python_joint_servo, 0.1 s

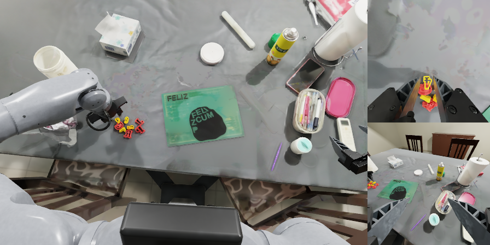R joints 15 57 -10 -129 53 32 49, 250 -399 302, 75 30 -59, 37 -93 0, 82. L joints 11 -28 25 -98 -163 11 57, 342 275 19, -2 -1 -100, 61 -80 0, 26. Camera 103 0 825, 28 2 -96, 5 -100 0
right.servo_j([0.256, 1.000, -0.174, -2.246, 0.923, 0.561, 0.860])
right.gripper.move(0.082)
left.servo_j([0.188, -0.493, 0.436, -1.718, -2.851, 0.188, 0.988])
left.gripper.move(0.026)

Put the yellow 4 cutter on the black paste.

left.servo_j([0.188, -0.493, 0.436, -1.718, -2.850, 0.189, 0.986])
left.gripper.move(0.020)
